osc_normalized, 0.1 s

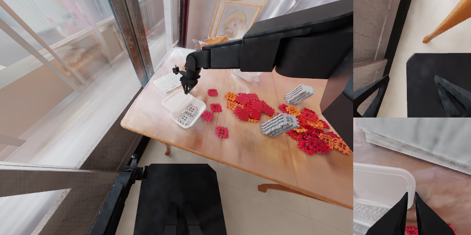R 624 -34 14, -15 12 -98, 80 -57 -19, 16. L 251 265 -295, 30 0 -95, -1 -100 0, 99. Base. Camera 219 24 422, 50 0 -86, 0 -100 0

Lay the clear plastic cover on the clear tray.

[0.003, -0.001, 0.003, -0.003, -0.001, 0.002, 1.00, 0.000, 0.000, 0.000, 0.000, 0.000, 0.000, -0.98, 0.000, 0.000, 0.000]
